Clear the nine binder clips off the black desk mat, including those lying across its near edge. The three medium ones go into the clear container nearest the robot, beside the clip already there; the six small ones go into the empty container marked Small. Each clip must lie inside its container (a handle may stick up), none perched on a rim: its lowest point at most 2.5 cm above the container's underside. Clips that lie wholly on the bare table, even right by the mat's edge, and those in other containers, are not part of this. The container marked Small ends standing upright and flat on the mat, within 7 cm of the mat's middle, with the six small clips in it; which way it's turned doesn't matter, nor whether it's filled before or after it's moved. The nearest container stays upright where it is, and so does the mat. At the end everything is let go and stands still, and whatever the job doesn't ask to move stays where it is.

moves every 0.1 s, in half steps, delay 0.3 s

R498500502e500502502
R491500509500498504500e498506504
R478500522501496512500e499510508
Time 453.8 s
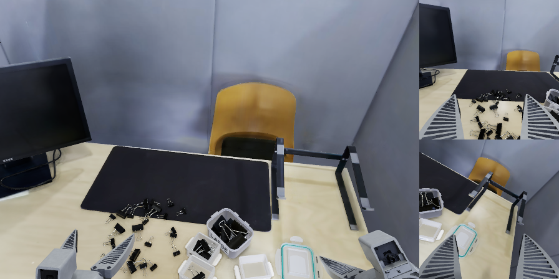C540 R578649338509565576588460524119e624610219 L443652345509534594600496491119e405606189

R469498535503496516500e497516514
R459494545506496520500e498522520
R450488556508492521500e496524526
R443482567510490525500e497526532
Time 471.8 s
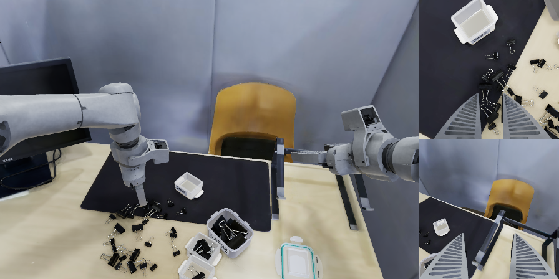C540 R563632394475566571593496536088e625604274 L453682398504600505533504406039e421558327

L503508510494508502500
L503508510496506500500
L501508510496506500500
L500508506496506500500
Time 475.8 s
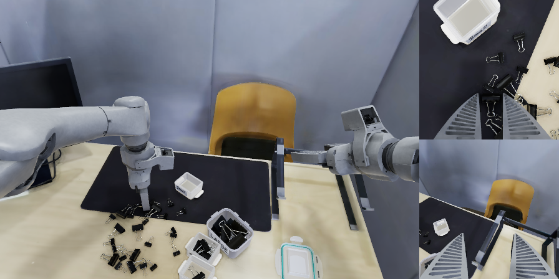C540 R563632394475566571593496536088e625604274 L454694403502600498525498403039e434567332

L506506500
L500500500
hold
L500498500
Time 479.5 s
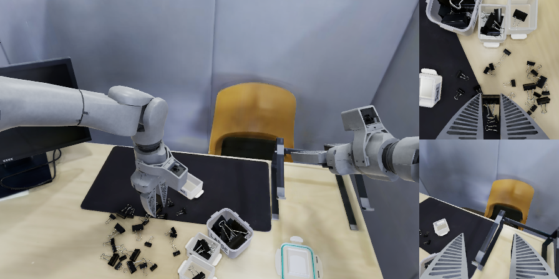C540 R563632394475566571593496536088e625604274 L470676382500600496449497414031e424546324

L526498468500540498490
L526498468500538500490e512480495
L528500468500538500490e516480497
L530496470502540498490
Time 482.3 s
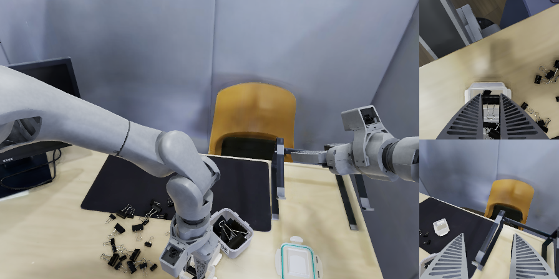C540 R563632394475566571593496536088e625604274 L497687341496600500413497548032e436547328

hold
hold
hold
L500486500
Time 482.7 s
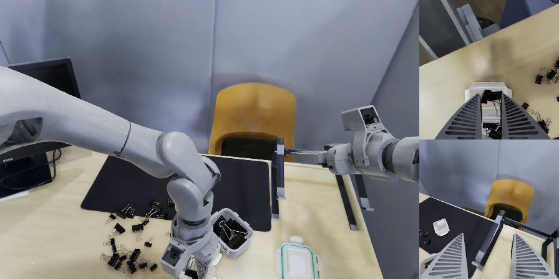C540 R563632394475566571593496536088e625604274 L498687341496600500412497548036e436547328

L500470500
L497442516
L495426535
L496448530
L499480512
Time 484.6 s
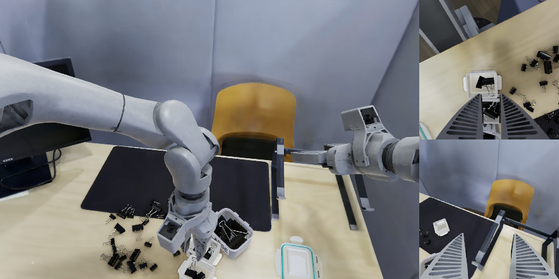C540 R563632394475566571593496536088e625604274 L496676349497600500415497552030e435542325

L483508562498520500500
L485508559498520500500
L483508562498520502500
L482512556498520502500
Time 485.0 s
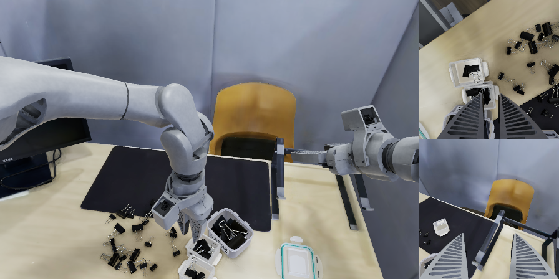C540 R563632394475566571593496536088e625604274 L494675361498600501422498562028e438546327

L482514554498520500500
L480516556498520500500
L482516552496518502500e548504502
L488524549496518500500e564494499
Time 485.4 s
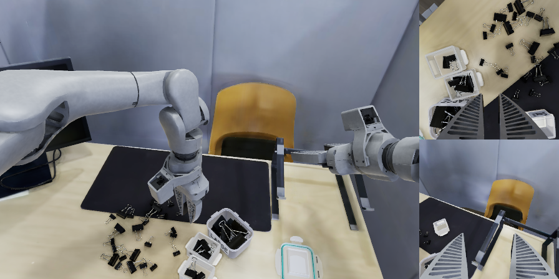C540 R563632394475566571593496536088e625604274 L492675375498600503432497574028e442551330

L499518560502520498500
L504514554504516498500
L501516540502512500500
L502514520502508500500
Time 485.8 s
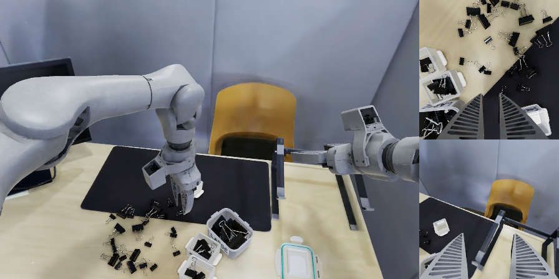C540 R563632394475566571593496536088e625604274 L487679385498600500442499581028e449555331

L503518508
L498524504e522508498
L496526506500504500500e526510498
L509510511
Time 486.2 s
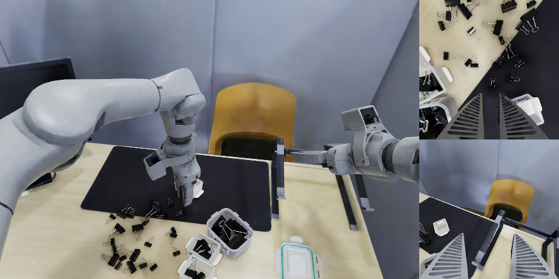C540 R563632394475566571593496536088e625604274 L487681392499600502447497585028e455556331

L504510506
L498514504
L498518502
L498516502
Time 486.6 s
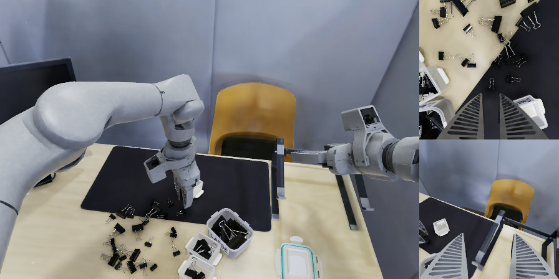C540 R563632394475566571593496536088e625604274 L487684393499600502449498586028e458558331

L496516502
L496512502
L498508500
L498506500
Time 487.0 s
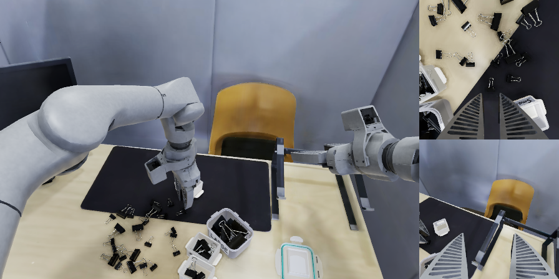C540 R563632394475566571593496536088e625604274 L487686393500600502448498586028e459559331

L496506500
L496506500
L498504498
hold
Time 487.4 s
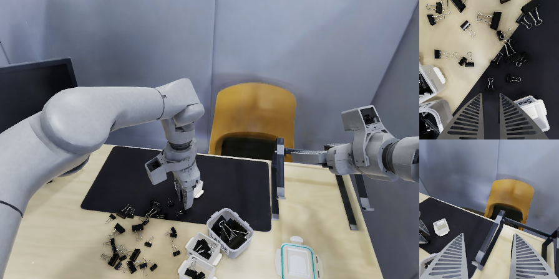C540 R563632394475566571593496536088e625604274 L487687394500600502449498586028e459560331

hold
hold
hold
L498504500500502502500
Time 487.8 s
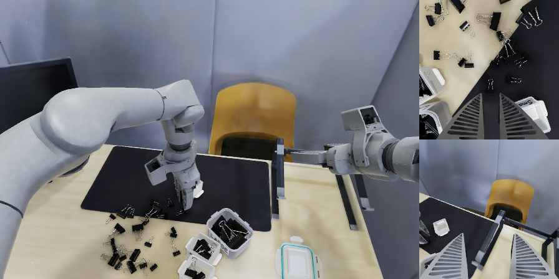C540 R563632394475566571593496536088e625604274 L487687393499600502449498586028e459560331

L498508498
L500510496500504500500
L500508498
L498510500
L498510500
L498512500
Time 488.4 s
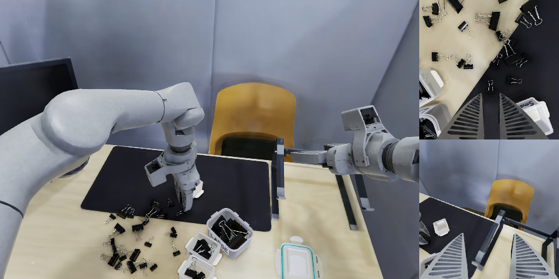C540 R563632394475566571593496536088e625604274 L487689393499600503451497587028e459561331

L498510502
L500510502
L500510500
L500510498
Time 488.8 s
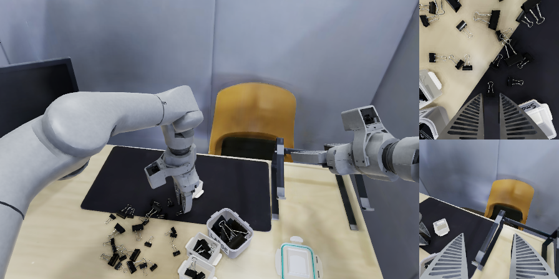C540 R563632394475566571593496536088e625604274 L486691393499600503451497587028e459562331

L500510500
L500508500e512506499
L500508502
L508500503
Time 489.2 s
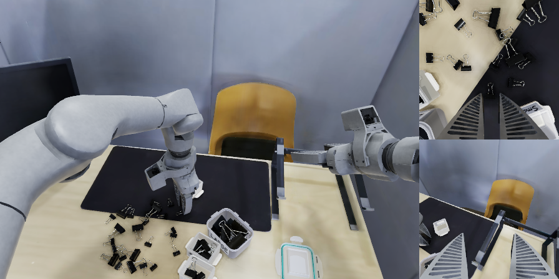C540 R563632394475566571593496536088e625604274 L486693393499600502451497587028e460563331

L506502502
L504504500
L504506498
L504506498
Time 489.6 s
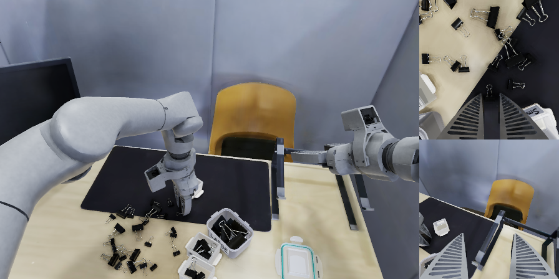C540 R563632394475566571593496536088e625604274 L486695393498600503451497587028e461564331

L504508498
L504508498
L500500500
hold
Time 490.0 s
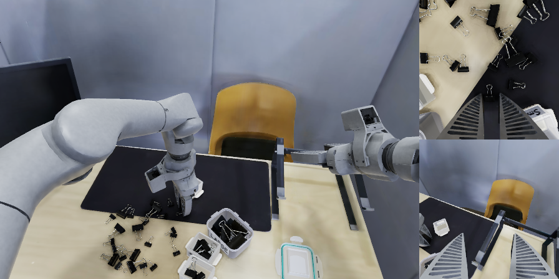C540 R563632394475566571593496536088e625604274 L486696393498600503451497587028e461565331

L500498500
L500496500
L500494500
L500496498
L500496500500500500482
L500496502500500500482
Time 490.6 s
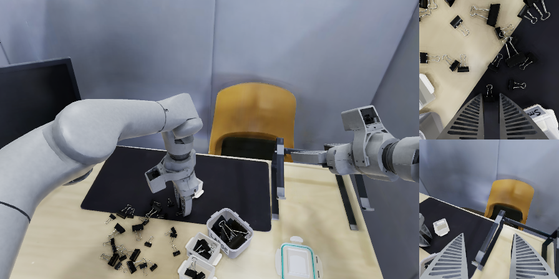C540 R563632394475566571593496536088e625604274 L486696393499600503451497587028e461565331

L500496502500500500493
L502496502500500500493
L500496502500500500493
L500482502
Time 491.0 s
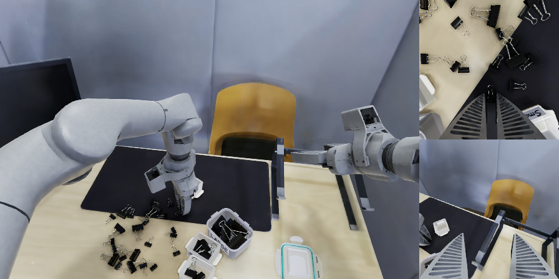C540 R563632394475566571593496536088e625604274 L486696393499600502451497587017e461565331

L500466500
L498440500
L500422500
L502446500
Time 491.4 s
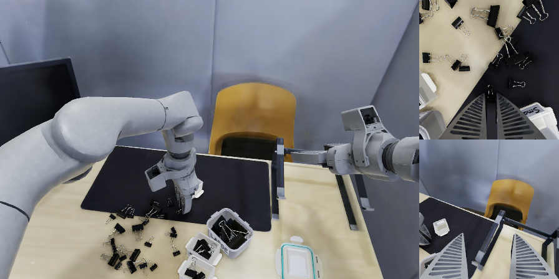C540 R563632394475566571593496536088e625604274 L486693393499600503451497587017e461563331

L504478500
L504496496
L504500496
L504500496
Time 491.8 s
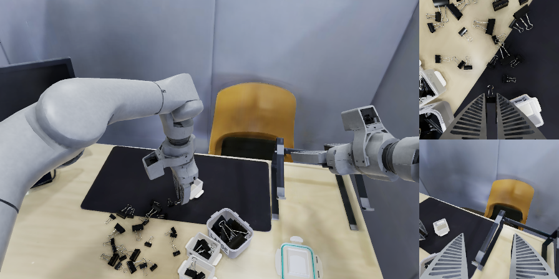C540 R563632394475566571593496536088e625604274 L485683394498600503452496587017e459556330

L504500496
L504500496
hold
hold
hold
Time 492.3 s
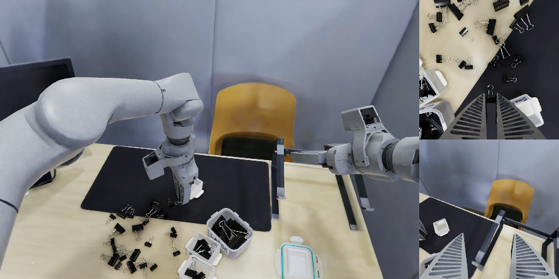C540 R563632394475566571593496536088e625604274 L486683393498600503451497587017e459556330

hold
L502490522510492499490
L503480544518486497490
L499482562524482494490
L500492572526480494490
L497502542514488497490
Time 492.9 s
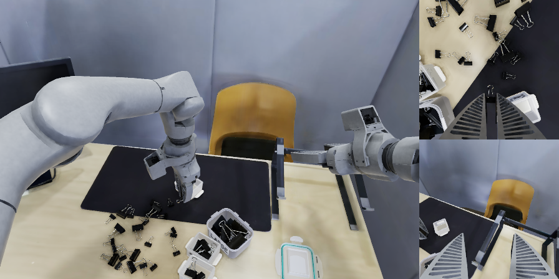C540 R563632394475566571593496536088e625604274 L487682396499600507448494585017e458555330

L501508540516490495490
L507506562523484490490
L502514554519484490490
L501522540513488493490
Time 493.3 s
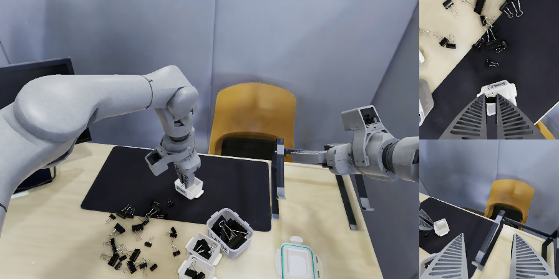C540 R563632394475566571593496536088e625604274 L488680408501598522439484577017e452555331

L502536520508494497490
L502548504
L502544498
L500538500
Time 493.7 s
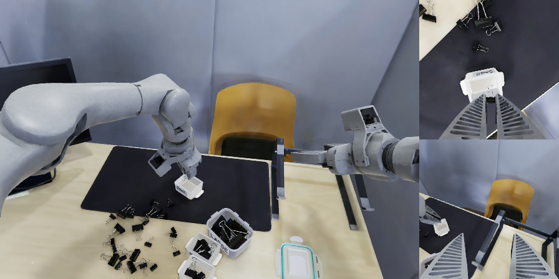C540 R563632394475566571593496536088e625604274 L489682418503594534431478569017e448558332

L498522502500502500514
L498510502500502500506
L498504504
L496504502
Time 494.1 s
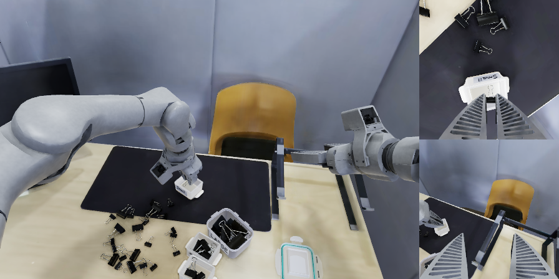C540 R563632394475566571593496536088e625604274 L489689417504594534430478568017e448562332

L498504502
L496502502
L496486502
L498470502
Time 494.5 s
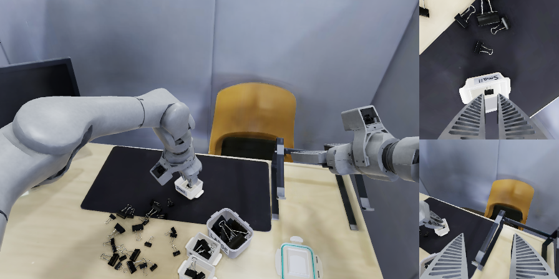C540 R563632394475566571593496536088e625604274 L489690417504594534431479569023e449563333

L485450489502500500518
L476442476500500500518
L481460483500498500510
L494480496
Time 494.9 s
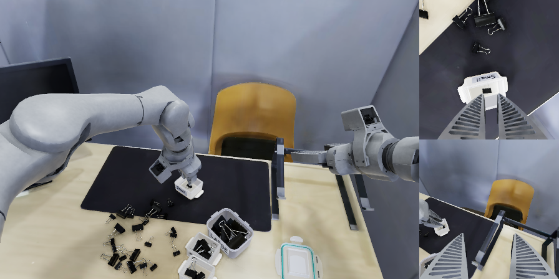C540 R563632394475566571593496536088e625604274 L488687417504594534431478569026e447561332

L500494498
L502496498
L502496498
L502496500
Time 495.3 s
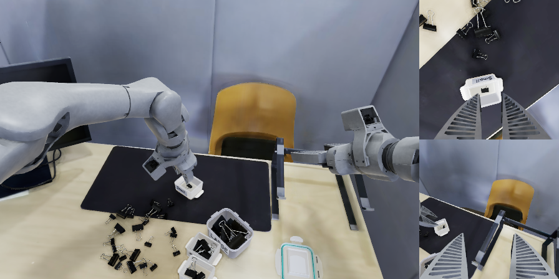C540 R563632394475566571593496536088e625604274 L485681415503594535431477569038e441556331

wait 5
L480500477490494499500
L460500457480488500500
L444498452478486500500
L442500450476484500500
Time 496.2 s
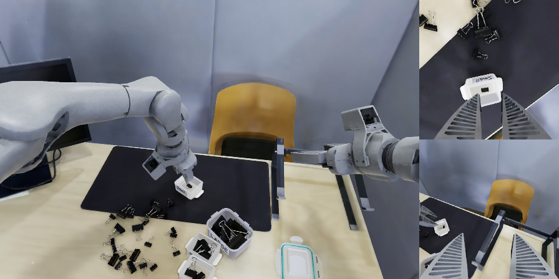C540 R563632394475566571593496536088e625604274 L485681414504594533430479568038e441556331

L453500464482488501500
L459508467486490503500
L463514465484490501500
L463516469484490501500
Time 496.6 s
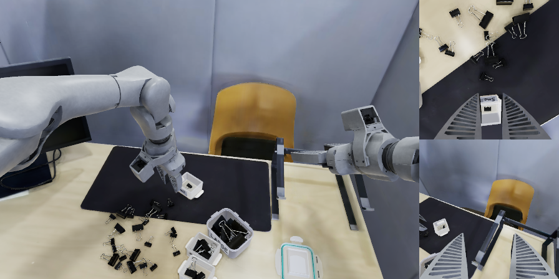C540 R563632394475566571593496536088e625604274 L476680404502598518424490564038e440555331

L468516476488492503500
L479512486494496502500e516496501
L485516491e516496501
L500510504500500500500
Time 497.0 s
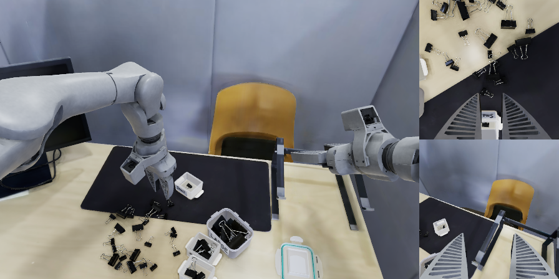C540 R563632394475566571593496536088e625604274 L470681398501600508419496559038e441555331

L498514500
L492518497
L490518497498498502500
L492516497
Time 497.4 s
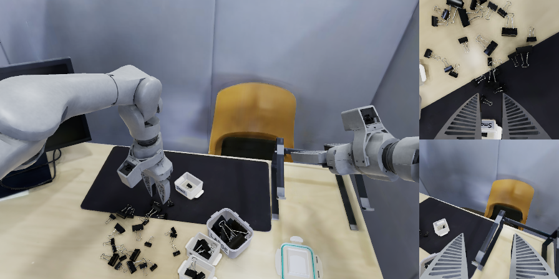C540 R563632394475566571593496536088e625604274 L468684396501600505418497558038e444556331

L492518495
L491518493e514504501
L494516494e518502501
L506498506
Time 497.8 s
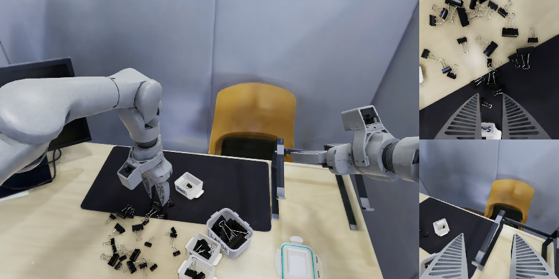C540 R563632394475566571593496536088e625604274 L467686396500600505418497557038e445557331

L502498506
hold
L498502502
L496502502
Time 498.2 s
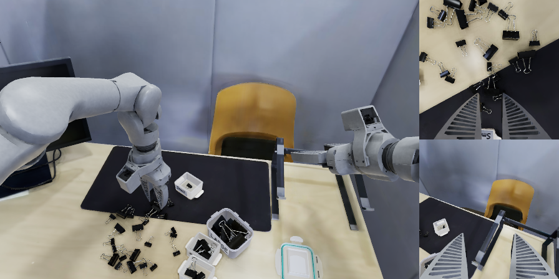C540 R563632394475566571593496536088e625604274 L466688395500600504418497557038e446557331

hold
hold
hold
hold
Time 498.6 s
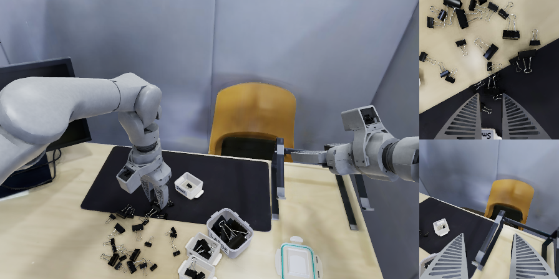C540 R563632394475566571593496536088e625604274 L467688395500600504418497557038e447557331

L498504502498498500500
L498508502
L496514498
L496514496498498502500
L496514496
L500514494
L502514494e516506501
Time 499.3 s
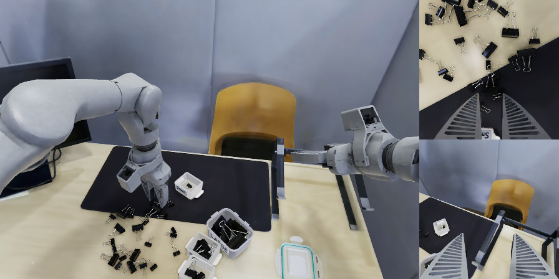C540 R563632394475566571593496536088e625604274 L466689396500600504417498556038e448558332

L502514494e516506501
L510506503
L508506501
L504510498
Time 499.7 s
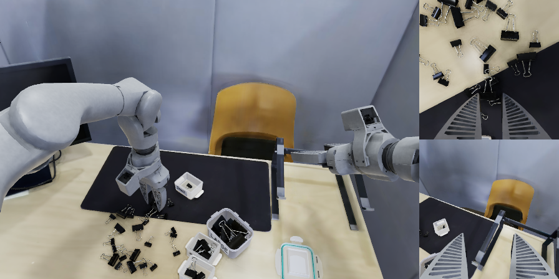C540 R563632394475566571593496536088e625604274 L465692396498600503417497555038e449560332

L502512496
L502512496
L504510496
L502510496
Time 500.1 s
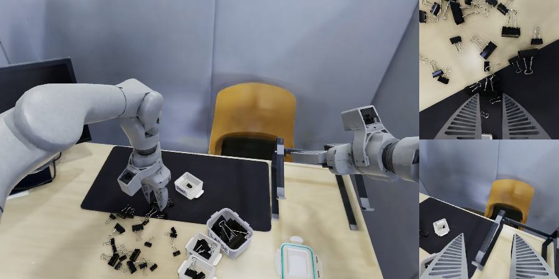C540 R563632394475566571593496536088e625604274 L466693396499600504417497556038e450560332

L502510498
L502512498
L500500500
hold
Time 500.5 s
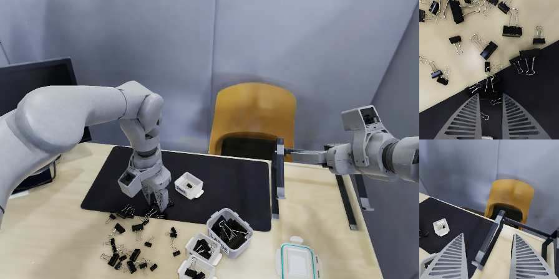C540 R563632394475566571593496536088e625604274 L466694396499600504417497556038e451561332

hold
hold
L498502498500500500484
L498502498500500500484
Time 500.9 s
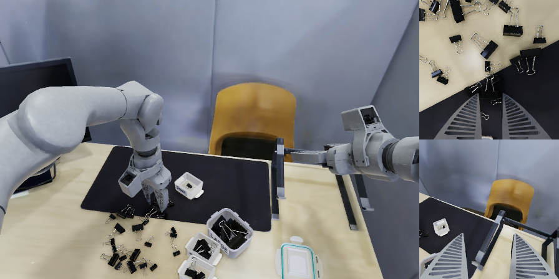C540 R563632394475566571593496536088e625604274 L466694396499600503417498555038e451562332

L500502500500500500492
L500500500500500500493
L500500500500500500494
L500502500500500500494
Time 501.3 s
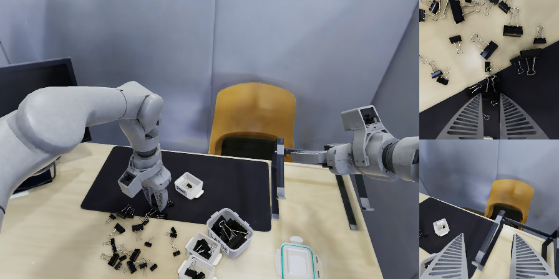C540 R563632394475566571593496536088e625604274 L466694396500600503417498555029e451561332

L500486500500500500504
L500470500
L500428500
L502398502500500500490
L504428504502500500504
L504472504
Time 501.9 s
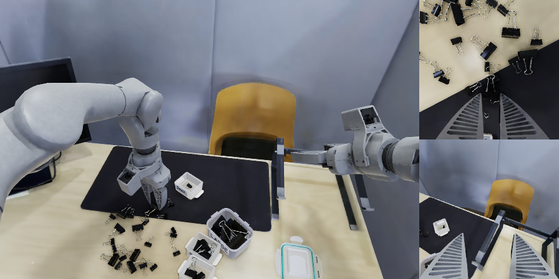C540 R563632394475566571593496536088e625604274 L465690396499600503417497556029e450559332

L506494500
L506496500
L506496500
L506496500
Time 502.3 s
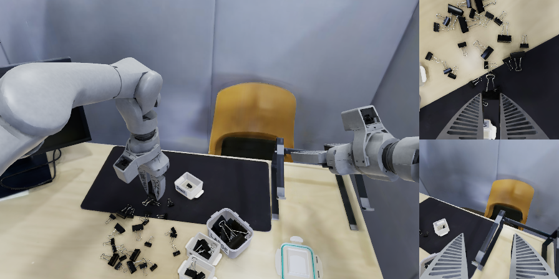C540 R563632394475566571593496536088e625604274 L465680396498600504417496556029e449552330

L506498500
L502498500
hold
hold
hold
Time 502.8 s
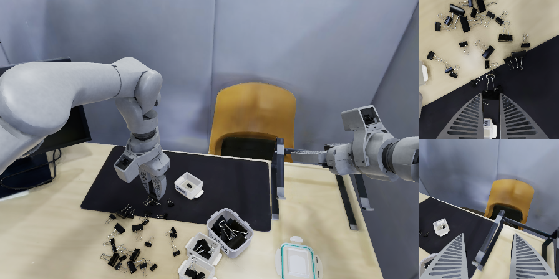C540 R563632394475566571593496536088e625604274 L466679396499600504417497556029e449551330

hold
L516494479498498500500
L533490455
L538490443498496500500
L538494445
L538496449500498500500
L538496447500498502500
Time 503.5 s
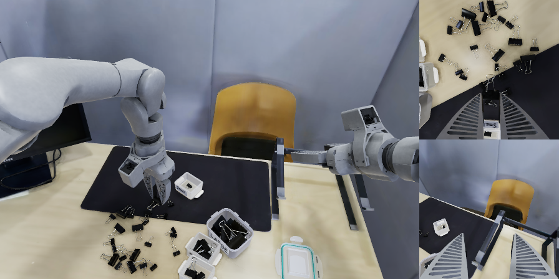C540 R563632394475566571593496536088e625604274 L469679391499600503416497555029e448549329

L536498445500496502500
L538498445
L522498470
L522500468498498502500
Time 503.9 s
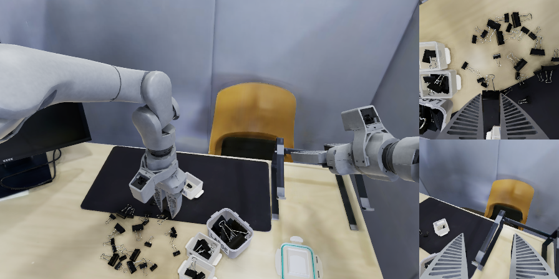C540 R563632394475566571593496536088e625604274 L479678378499600502415498552029e445543326

L530502453
L540500443500498502500
L522500468
L522500468500498500500
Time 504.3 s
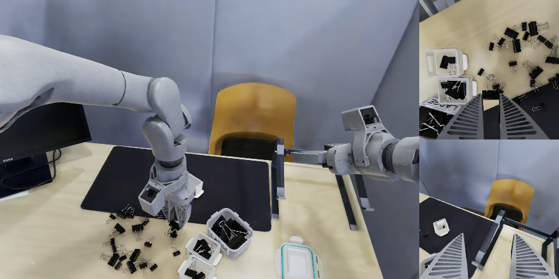C540 R563632394475566571593496536088e625604274 L485678369498600501414498551029e445539325

L532502453498496502500
L540502443
L524500468
L524506468500498500500
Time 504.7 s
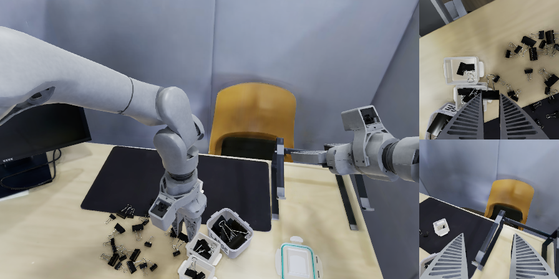C540 R563632394475566571593496536088e625604274 L492678360498600500413498549029e447536323

L534514453
L533514455500498502500
L520522472e507516508
L513534481e503526514
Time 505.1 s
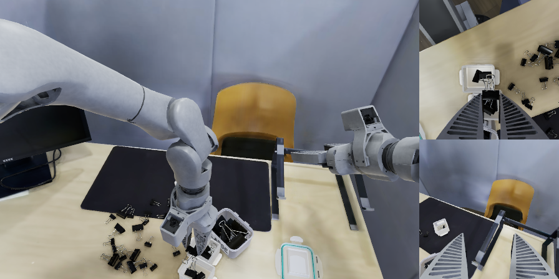C540 R563632394475566571593496536088e625604274 L498679351497600499412498548029e450534322

L505538486
L500528496
L496516500500500500514
L496510500500500500506
